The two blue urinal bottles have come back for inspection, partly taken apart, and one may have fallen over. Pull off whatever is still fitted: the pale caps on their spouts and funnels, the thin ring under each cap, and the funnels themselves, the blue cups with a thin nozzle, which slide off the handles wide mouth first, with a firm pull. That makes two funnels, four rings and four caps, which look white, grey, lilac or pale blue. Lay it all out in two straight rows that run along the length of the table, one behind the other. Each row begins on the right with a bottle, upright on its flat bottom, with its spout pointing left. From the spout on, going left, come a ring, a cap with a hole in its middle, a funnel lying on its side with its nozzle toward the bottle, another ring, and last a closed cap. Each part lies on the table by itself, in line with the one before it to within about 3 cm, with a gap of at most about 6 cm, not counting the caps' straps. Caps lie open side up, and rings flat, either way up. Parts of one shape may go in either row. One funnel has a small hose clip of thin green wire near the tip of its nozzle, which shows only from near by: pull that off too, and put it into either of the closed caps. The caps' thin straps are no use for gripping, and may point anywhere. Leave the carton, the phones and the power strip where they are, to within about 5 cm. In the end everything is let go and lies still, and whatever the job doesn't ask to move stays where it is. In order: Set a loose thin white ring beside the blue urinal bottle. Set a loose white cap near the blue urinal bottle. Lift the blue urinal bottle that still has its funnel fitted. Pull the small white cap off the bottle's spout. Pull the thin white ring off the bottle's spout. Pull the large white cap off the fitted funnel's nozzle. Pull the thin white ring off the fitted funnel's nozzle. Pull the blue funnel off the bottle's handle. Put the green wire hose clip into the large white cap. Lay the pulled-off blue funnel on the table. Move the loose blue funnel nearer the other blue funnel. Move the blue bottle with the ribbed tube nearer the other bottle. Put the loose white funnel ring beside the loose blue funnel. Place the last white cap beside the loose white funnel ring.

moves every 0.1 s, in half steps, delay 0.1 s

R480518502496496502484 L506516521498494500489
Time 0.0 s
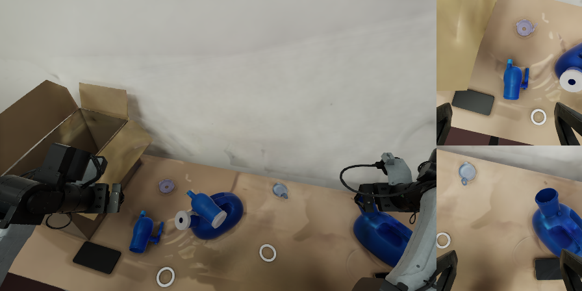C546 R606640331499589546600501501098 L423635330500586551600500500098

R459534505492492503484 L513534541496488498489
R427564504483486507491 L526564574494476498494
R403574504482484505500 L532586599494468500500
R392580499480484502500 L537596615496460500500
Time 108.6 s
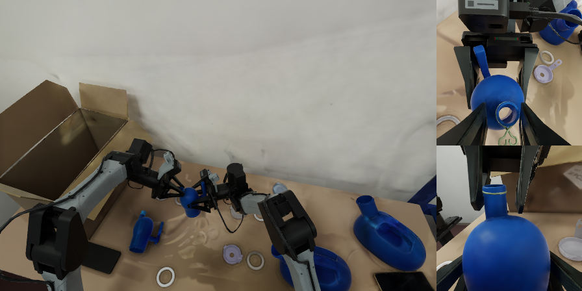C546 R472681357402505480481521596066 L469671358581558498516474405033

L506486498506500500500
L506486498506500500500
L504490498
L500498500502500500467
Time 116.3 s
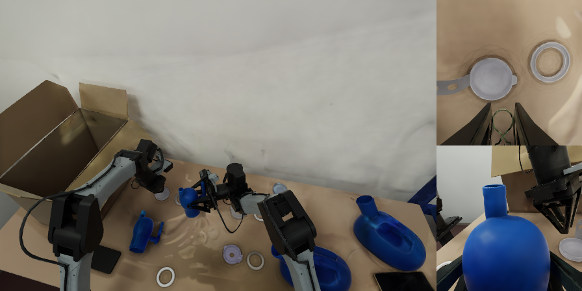C546 R471681357402505480481521596066 L440699377516597520586496450022

L479506514505494508490
L479504512503494508490
L483504511504496506490
L487504507
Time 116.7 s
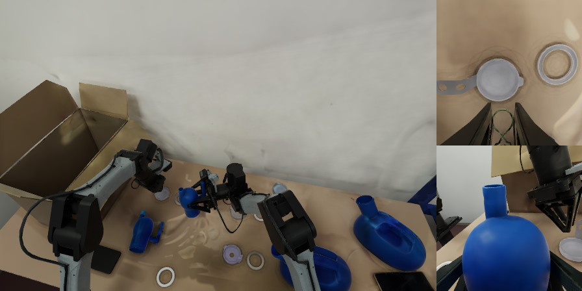C546 R471681357402505480481521596066 L439699378513597521587499451022

L494500504
hold
hold
hold
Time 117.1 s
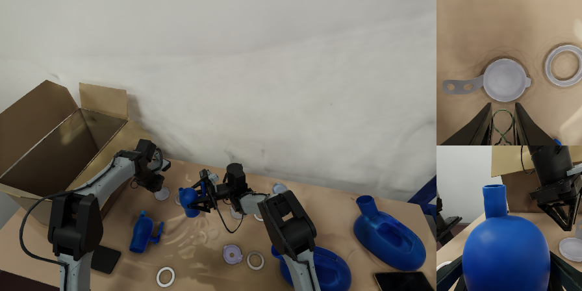C546 R471681357402505480481521596066 L437699379511597522588501452022

hold
L506514506
L509528515
L512544521
L516554525
L518548527
L518536529
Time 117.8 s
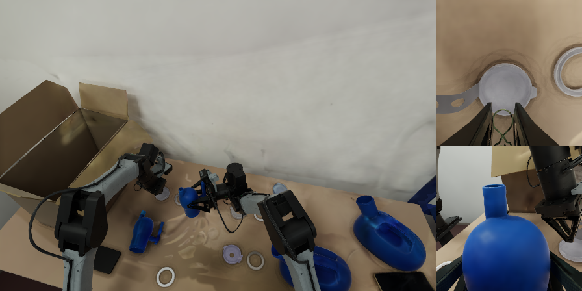C546 R471681357402505480481521596066 L438709381511598519588500453022

L516518527506500498490
L514508523508500499490
L515496519508500499490
L513490517508502499490
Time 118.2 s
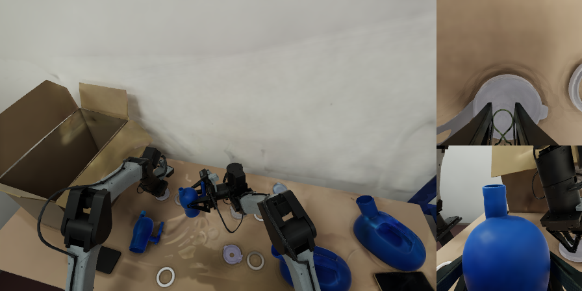C546 R471681357402505480481521596066 L438714383511597520588500453022

L513492511504502498514
L511492509504502498514
L511492507502502498512
L511492507
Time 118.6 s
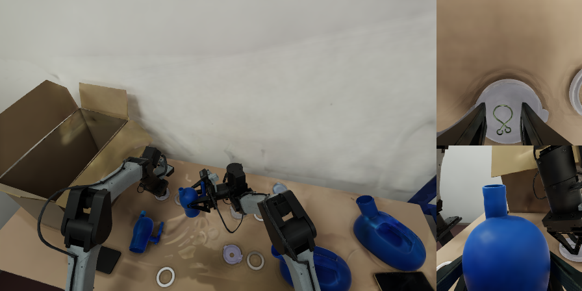C546 R471681357402505480481521596066 L438713383511597521588500453035

L511494507
L510494505
L506498502
hold
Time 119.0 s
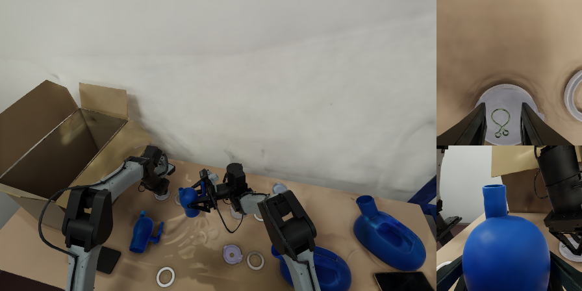C546 R471681357402505480481521596066 L440712384511597523588501453035

hold
L500502496
hold
hold
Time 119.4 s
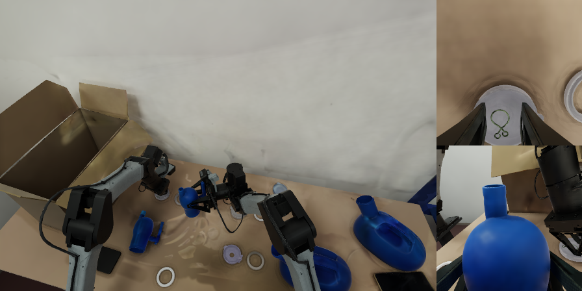C546 R471681357402505480481521596066 L440713384511597522588501452035

hold
L498472496
L496446494
R504488504490508497490 L499432482
R505478508480518494490 L502422470502500496500
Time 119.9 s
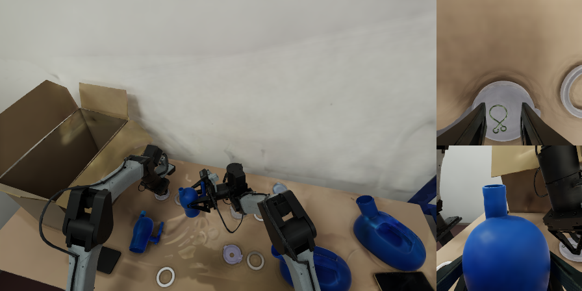C546 R471681357402505480481521596066 L440711383511597520588500452035

R515462511465534489490 L507434442501500490540
R525446512453546484490 L508446418499502486540
R536434505445554484490 L506450400504508478527
R544434499443560485490 L502446402510516473507
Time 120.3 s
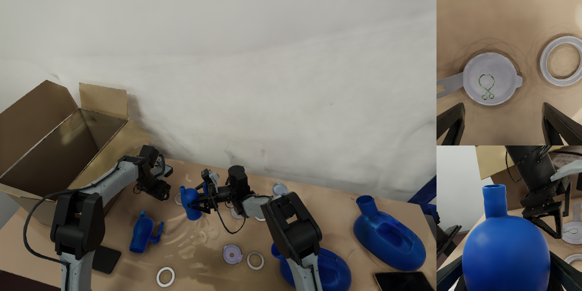C546 R473680356401509491495541591066 L440706374515597517588495453075

R551470484439560487490 L510422425531526468500
R554506472437560489490 L520400453551536464500
R542534475444558492490 L540388479571544465500
R529542482456556495490 L561386495583548466500
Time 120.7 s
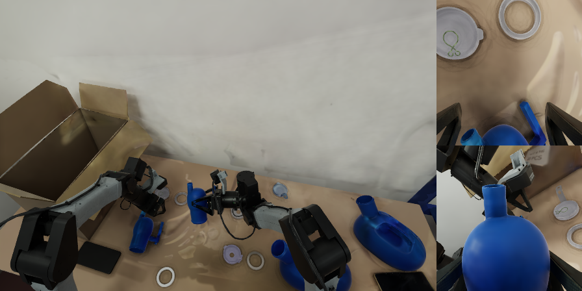C546 R481677352402517512521565573066 L441698358530593522581487443080

R507530509474556502490 L578390500589548469500
R492512527487558507490 L588392501593548471500
R479488565497570518490 L582404500582540476500
R475484588500582526490 L568410503572532480500
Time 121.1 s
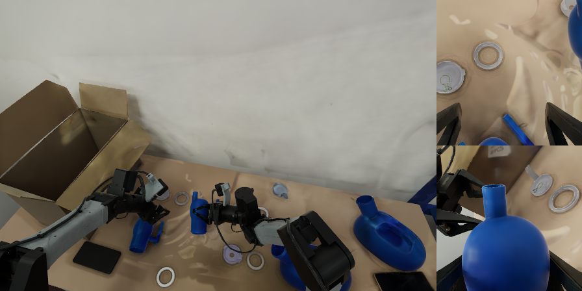C546 R480686350408525531538577551066 L450687354550576543566499425080

R480480601497588536490 L541426513553520484500
R485462611500592546490 L523444514537512489500
R497432608506590555490 L511458511525508494500
R506416599509588561490 L506468504518506495500
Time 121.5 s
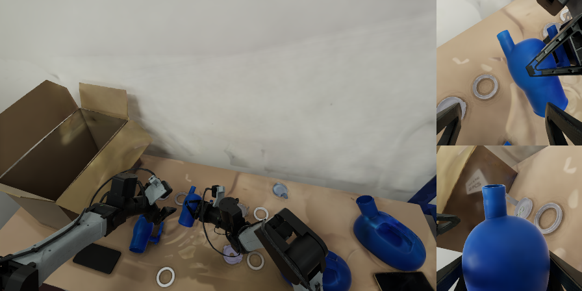C546 R473690362425519563545584529066 L456680355559562551559510420080

R518422574510574555490 L504474500516504497500
R526434556508560549490 L502474500516504497500
R529448536507542535490 L502478500512502497500
R528456524508530525490 L502484500508502499500
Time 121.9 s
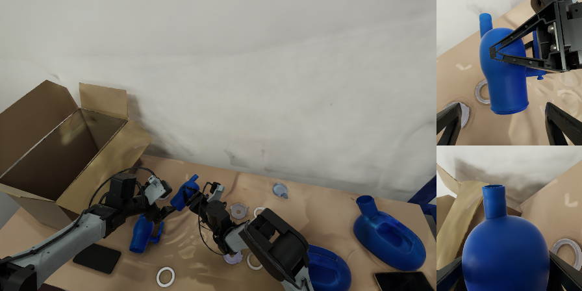C546 R472685370441506580536591519066 L457678355560560553558513420080

R523464514509520517490 L500492500
R515468509509512513490 L500502498
R510472505509510511490 L498504498
R508474505507508509490 L498504498
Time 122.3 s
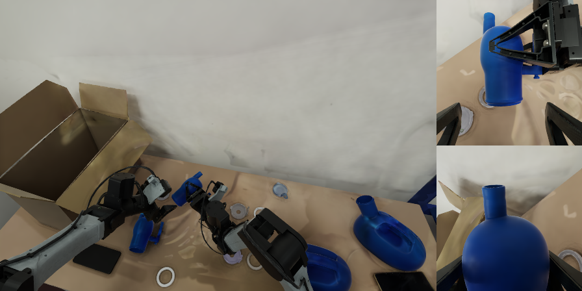C546 R474683372447503585532593517066 L457677355561557555558515420080

R508478503508506507490
R504482502506504504490
R502488500
R500496500
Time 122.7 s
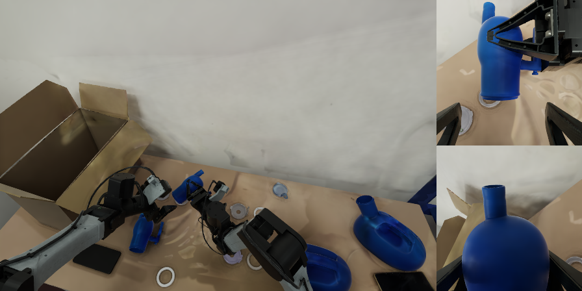C546 R475680372450499586530594519066 L457677355561558555558515420080

hold
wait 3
L513512515500502500500
L524524530502504498500
L537536545504506498500
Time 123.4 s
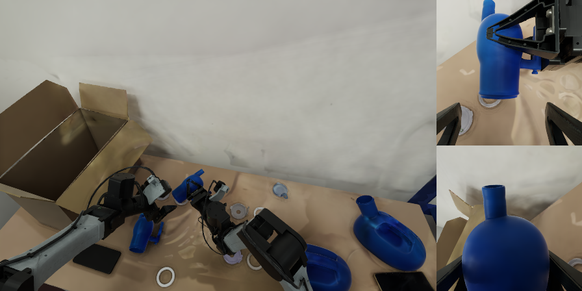C546 R475680372450498587529594519066 L457677355561558554557515420080

L546538558506508496500
L547522560508506495500
L546504558512504495500
L538494547512502495500
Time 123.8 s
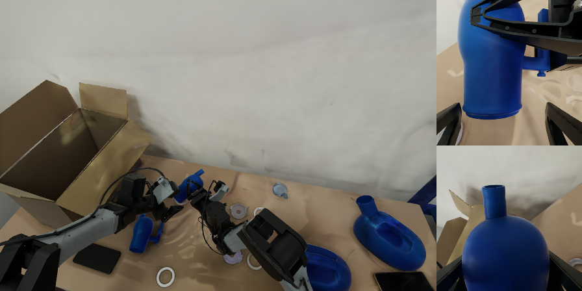C546 R475680372450498587529594519066 L463686361563559551554514417080

L533496541510500495500
L519496534506498496485
L512496529504498498485
L508494525504498498491
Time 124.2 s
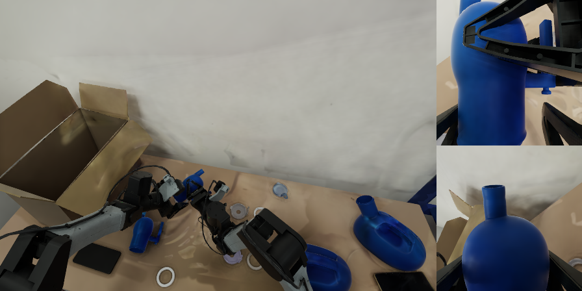C546 R475680372450498587529594519066 L466687363564557552554516417070

L511496517
L509498515
L509498515
L509498513
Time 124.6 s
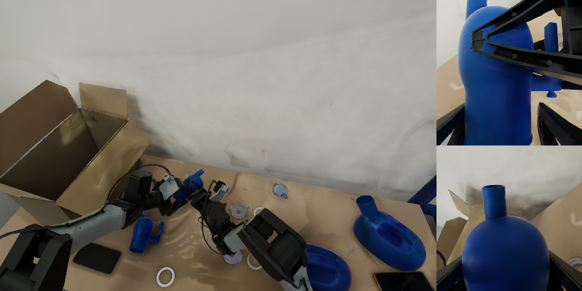C546 R475680372450498587530594519066 L466686365564556553554516417065

L507496511
L504496504502500498460
L502498502500498498460
L500500500500500500460
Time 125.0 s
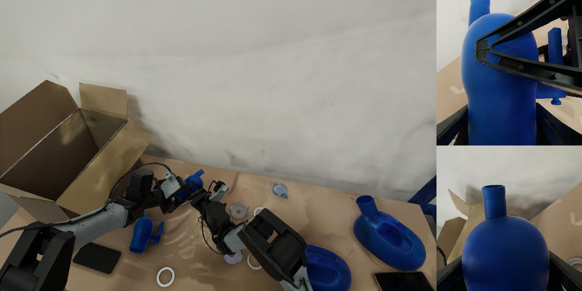C546 R475680372450498587530594519066 L467686366564556553554517417056

L500500500500498500460
L500500500500498500460
hold
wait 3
R500500500498500500522
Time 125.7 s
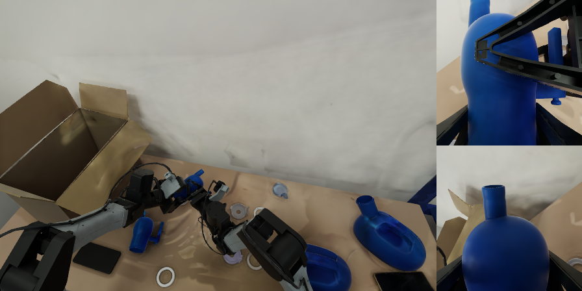C546 R475680372450498587530593519066 L467686366564556553554517417056

R500500500500500500522
R500500498498498500520
L496502500
L492504501
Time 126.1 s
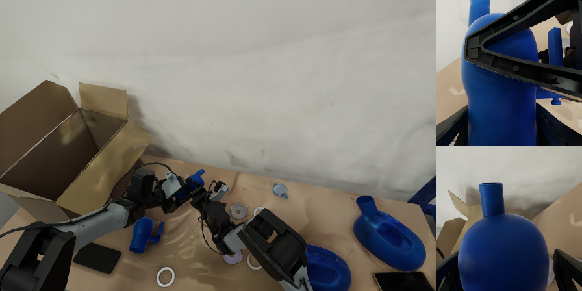C546 R475680372450498587530593519086 L468685366564555553555516418056

L492504499
R516498475 L494504500
R530498452 L496504498
R540492423 L496504498
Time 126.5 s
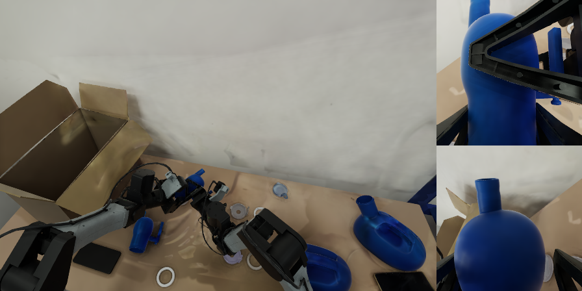C546 R476682371449500586531593518086 L468686366564555553555516418056

R539476409502498504500
R528458400502498500500 L504492520511510507490
R520440397502496498500 L511486541521518514490
R522422403504498496500 L515494563522530522490
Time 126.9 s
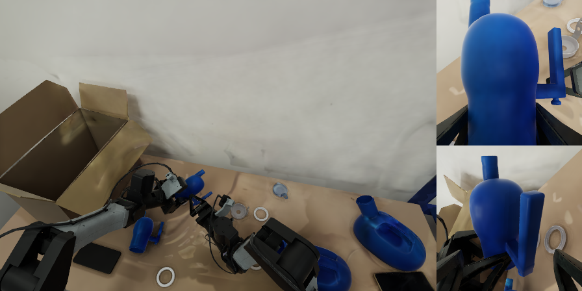C546 R479681353445505583533593517086 L468686367564555553552521417055

R527424414507502491500 L516502574522540528490
R533438438507506491500 L508536557505552533490
R531454458507508489500 L501568532489560535490
R528484480503508488500 L506584496471564532490
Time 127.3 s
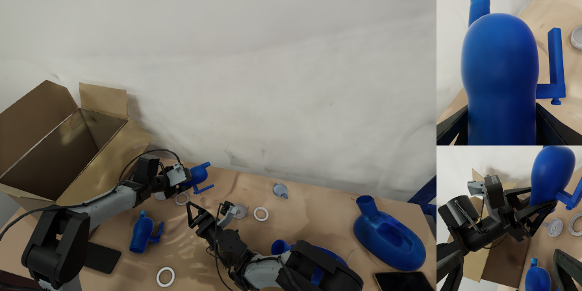C546 R480667341442499581531592523086 L469686380565558549535535413055

R523504492501508490500 L515588465460566527490
R518516499499506490500 L543568437460566525490
R516516499499506492500 L566546423464566523490
R514512499498506494500 L569536419474556520490
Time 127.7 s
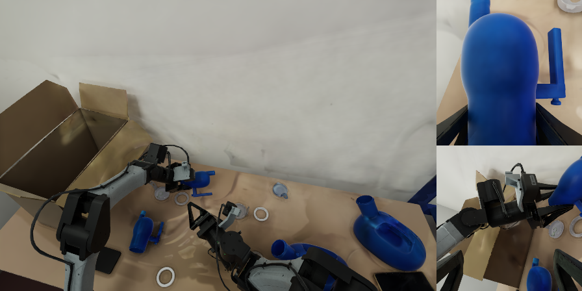C546 R482665339443500582534591523086 L472697384564574522501528404055

R514510499498506496500 L570534421479546514490
R512506499 L541556433481530511490
R508498499 L515572457483516507490
R502494500 L500568472486508503490
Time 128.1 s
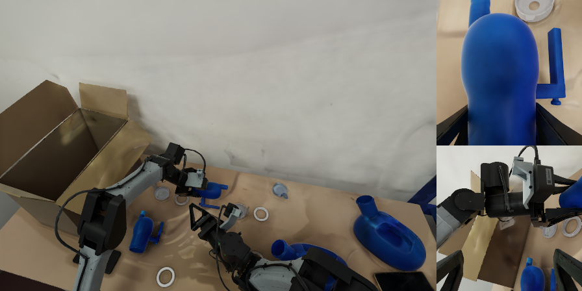C546 R483666339445502583536591521086 L482702377562578507480524405055

R500494500 L496560478488504501490
L497542482490502501490
L499526486490502499490
L499518486490500499522
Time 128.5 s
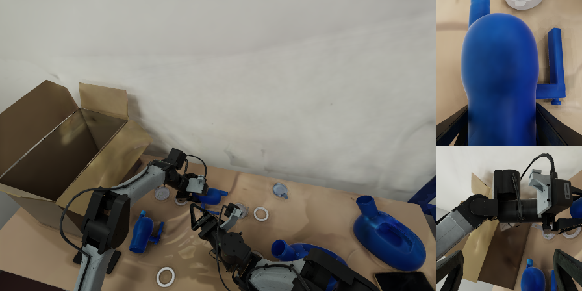C546 R484666339445502584536591522086 L482707375561579506479523405055

L499518486490500499522
L497518484490500499520
L497520482488502501500
L497520482488502501500
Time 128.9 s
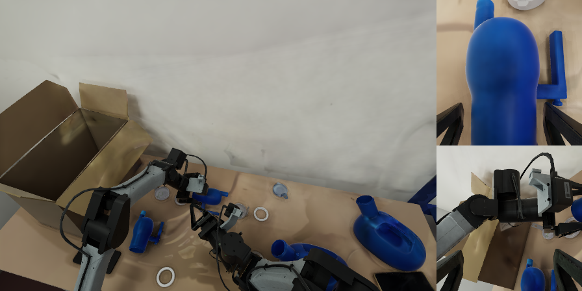C546 R484666339445502584536591522086 L482707376561579506479524405076

L497514484490500499500
L499504490492500499500
L500496494
L502496498
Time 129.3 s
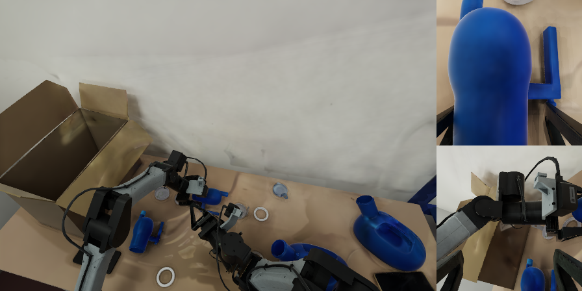C546 R484666339445502584536591522086 L482710374561579503479520404077

L502496500
L502494504
L502494504
L502496504
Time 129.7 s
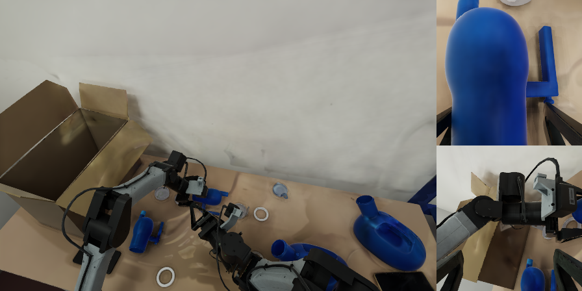C546 R484666339445502584536591522086 L481709373561579502479519404077

L502498504
hold
hold
hold
hold
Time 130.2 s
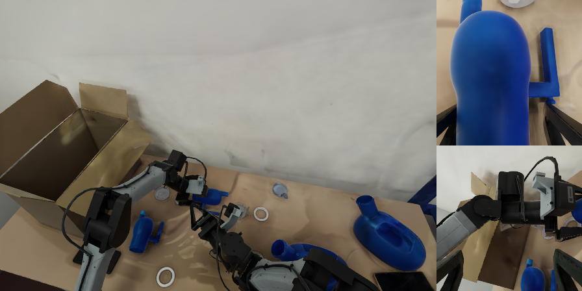C546 R484666339445502584536591522086 L482709374561579502479519404077

hold
R525498510503506486500 L486478501
R552496522506510474500 L472456500
R597496536510518453500 L454430496500496500500
R635510549509526433500 L444408492502494500500
R657534548503528416500 L438388475500478504516
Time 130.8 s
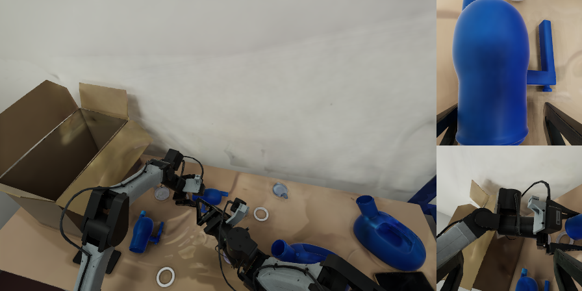C546 R495660344453503588549584523086 L476707374560580501482515403077

R659554543495526407500 L437378459497462508516
R660570533488522403500 L431394438489440513509
R660576527482518400500 L423418432485424517500
R661576517473514404500 L415444433485412515500
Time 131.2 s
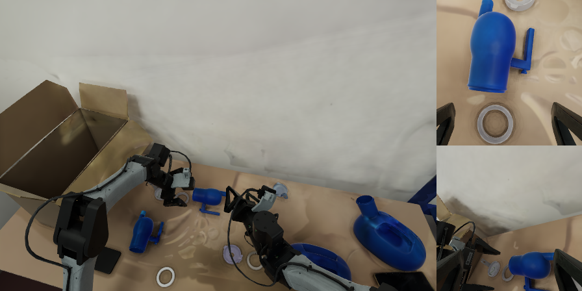C546 R519660352472514595578561514086 L468692367557582508499511401092

R662574511469510405500 L411460439489404513500
R658564504465506411500 L408470443493400509500
R654550502462502417500 L408476447498396506500
R653536496462498425500 L410484451504396500500
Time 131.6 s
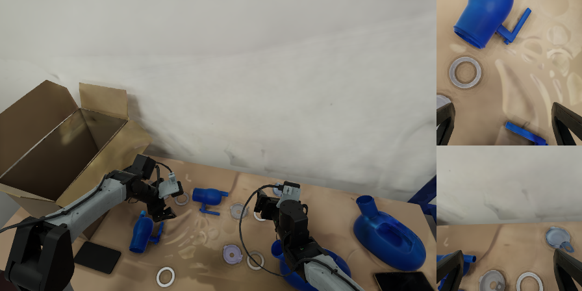C546 R550668355497536593598518496086 L454688351543587522545500411093

R653532490459496431500 L407492453506396496500
R652530482455492436500 L409502455511396493500
R648530480452490442500 L409508457513394489500
R646530477450486450500 L413516459517398485500
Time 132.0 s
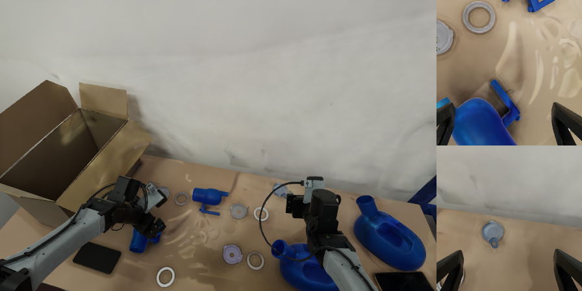C546 R575669355514549586599489491086 L443690340532588536577498437093

R647538473447486458500 L415518463519400483500
R645540467449484466500 L428514476521416486500
R643538465450482470500 L441508489521430488500
R635538465454478476500 L459496507521454494500
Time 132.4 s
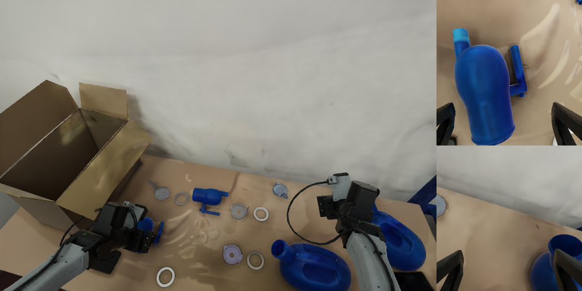C546 R602670351527563573594466495086 L433696330519586548596493474093

R629538466457478483500 L473490514518470497500
R599538472465478489500 L481484517516482501500
R572536478472480494500 L483486513514488503500
R531530486482484501500 L483490509512490503500
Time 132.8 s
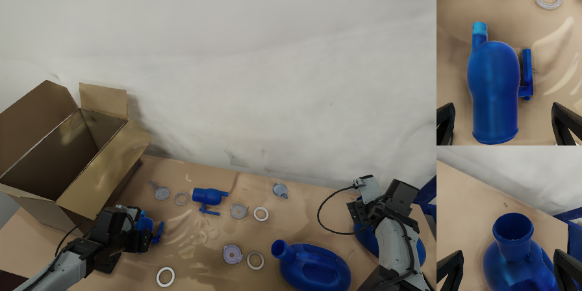C546 R624673346532572562589456506086 L431696331516584552599490487093

R509524493488488503500 L485490509512492505500
R498518496494492506500 L487492507510494505500
R498516498496494506500 L492494505508496503500
R500516500498496506500 L496498502
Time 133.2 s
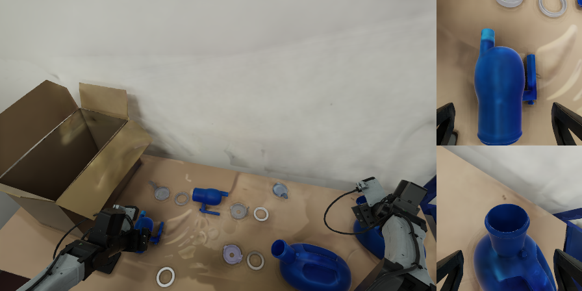C546 R627675345530575559588454514086 L429695332512581557599492490093

R502514500498498506500
R502512498498500506500
R502508498
hold
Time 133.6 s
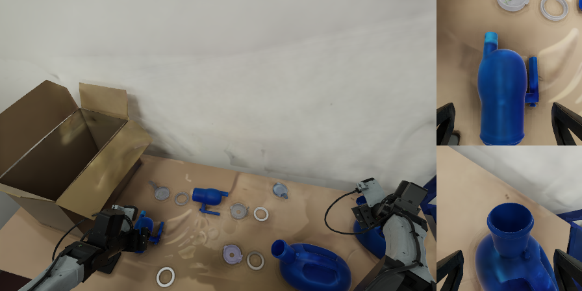C546 R627676345528576559589457515086 L429695332512580558599492490093

hold
hold
hold
L503518512
L504534526498502502500
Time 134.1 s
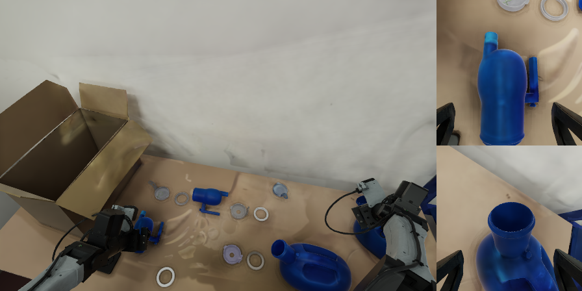C546 R627677345527576559589457515086 L429695332512580558599492490093

L505550539
L506556547
L509546545
L510536545506504500500
